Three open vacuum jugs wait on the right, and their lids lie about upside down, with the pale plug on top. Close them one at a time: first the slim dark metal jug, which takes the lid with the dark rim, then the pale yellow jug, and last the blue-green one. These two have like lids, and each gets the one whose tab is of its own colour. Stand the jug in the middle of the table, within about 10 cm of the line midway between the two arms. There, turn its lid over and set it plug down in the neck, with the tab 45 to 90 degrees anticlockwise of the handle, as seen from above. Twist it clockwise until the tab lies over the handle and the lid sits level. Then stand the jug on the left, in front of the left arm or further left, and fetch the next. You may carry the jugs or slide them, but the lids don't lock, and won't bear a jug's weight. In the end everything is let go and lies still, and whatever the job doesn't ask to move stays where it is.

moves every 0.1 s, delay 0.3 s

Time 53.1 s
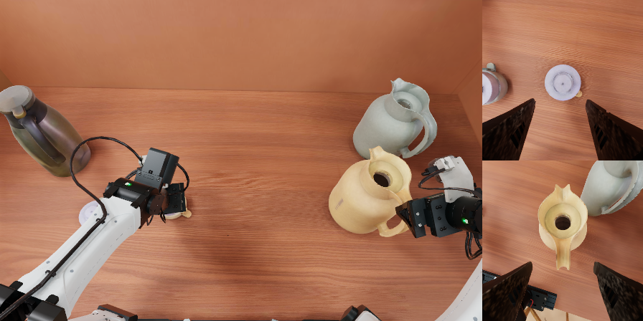C560 R591646310485586549596501528093 L453685327493592539599501514070

hold
hold
R499504503500500500471 L500503502
R499508505500499500471 L500507503
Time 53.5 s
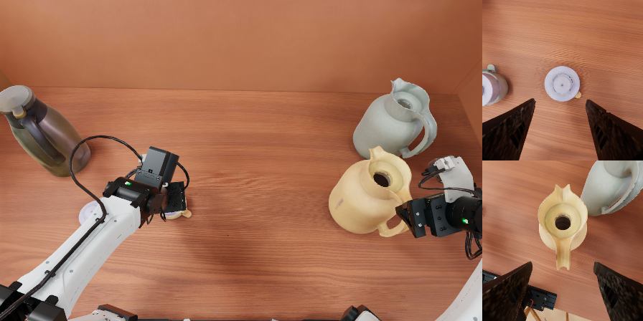C560 R591646310485586549596501528093 L453684327493592539599501514070

R497519509499500500486 L499516505
R495527513 L498526506
R493533515 L497537503495501501500
R494533515 L494544499493501502500
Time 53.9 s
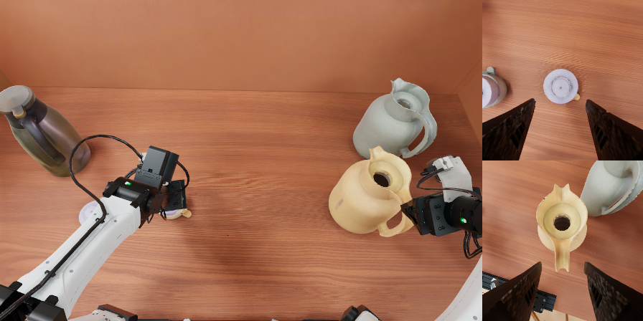C560 R591648312485586549596500529065 L454683330495590544599499514070

R495528511 L493542494491501502500
R496523508498502501500 L493538492491501502500
R498516505 L494530491492501501500
R499511503 L494526489493501501500
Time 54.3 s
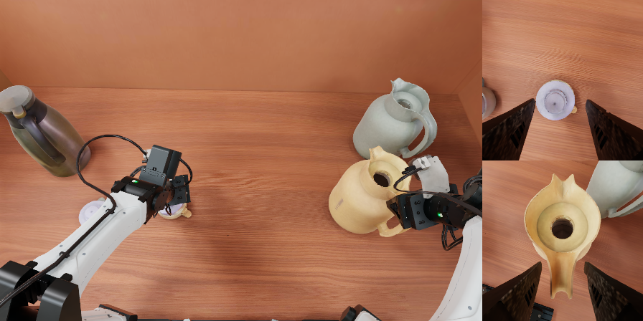C560 R588659318484586549595500530064 L455690335495589546599499514070

R501506502 L495522487493501501500
R501504501 L495521486493501501500
R501504501 L495521486493501501500
R501504501 L495521486493501501500
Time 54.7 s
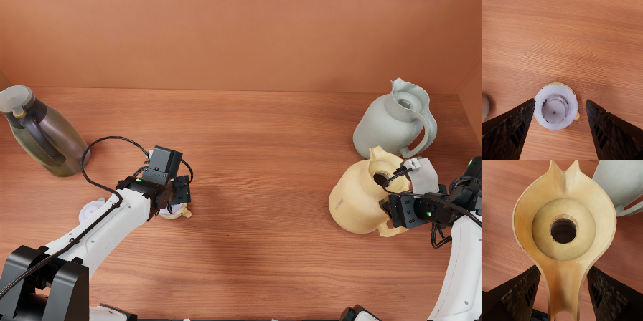C560 R588662319484586549596501529064 L455693337495589545599499514070

R501504501 L495520487493501501500
R501504500 L497515490494501501500
R501503500 L498508494497500500500
R501502500 L499504496
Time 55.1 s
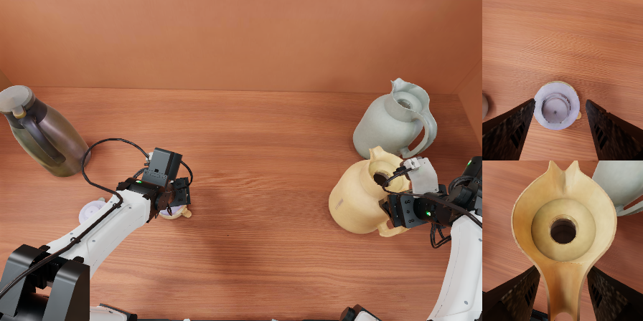C560 R588662319485586549596501529064 L454696335494590542599500513070

L499502497
hold
hold
hold
